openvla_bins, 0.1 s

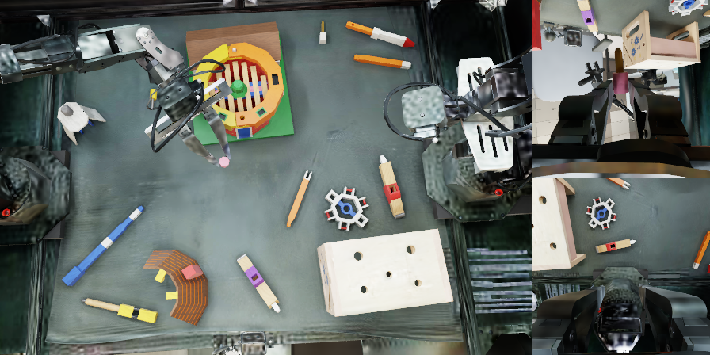R 282 -60 651, -4 22 97, -6 -97 22, 39. L -76 -35 725, 53 80 28, 83 -56 6, 15. Camera 901, 0 -23 -97

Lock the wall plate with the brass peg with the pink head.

128 128 128 128 127 128 158 129 124 130 126 128 125 0
